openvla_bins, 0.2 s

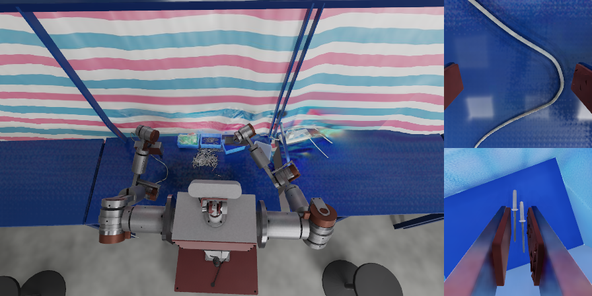R 95 -26 1597, 1 13 99, 100 4 -2, 11. L -430 58 1464, -1 50 87, 100 5 -1, 84. Camera 1421, 1 -48 -88

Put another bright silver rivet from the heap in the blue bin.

127 126 126 128 128 128 54 128 128 128 128 128 128 255
